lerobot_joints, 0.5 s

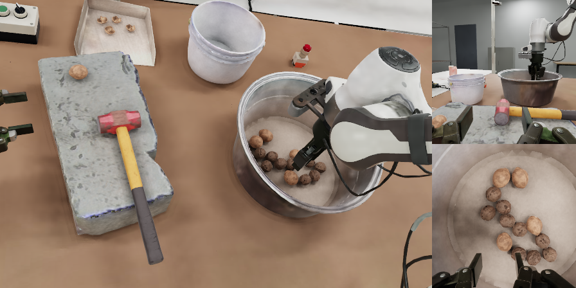R joints 28 -10 -17 -157 -5 147 -20, 383 -445 111, 1 0 -100, 59 -81 1, 47. L joints -88 33 62 -151 -138 80 152, 421 142 198, 24 -97 0, -97 -24 1, 66. Camera -18 11 847, 49 -28 -83, -12 -96 25
{"right_j1.pos": 27.7, "right_j2.pos": -10.3, "right_j3.pos": -17.2, "right_j4.pos": -157.3, "right_j5.pos": -4.7, "right_j6.pos": 147.2, "right_j7.pos": -20.2, "right_grip.pos": 53, "left_j1.pos": -87.7, "left_j2.pos": 32.7, "left_j3.pos": 62.0, "left_j4.pos": -151.1, "left_j5.pos": -138.0, "left_j6.pos": 79.9, "left_j7.pos": 151.5, "left_grip.pos": 75}

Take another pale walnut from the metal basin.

{"right_j1.pos": 28.1, "right_j2.pos": -6.2, "right_j3.pos": -18.4, "right_j4.pos": -157.8, "right_j5.pos": -2.6, "right_j6.pos": 150.7, "right_j7.pos": -23.4, "right_grip.pos": 53, "left_j1.pos": -90.4, "left_j2.pos": 35.8, "left_j3.pos": 63.9, "left_j4.pos": -151.2, "left_j5.pos": -140.0, "left_j6.pos": 78.0, "left_j7.pos": 149.6, "left_grip.pos": 76}
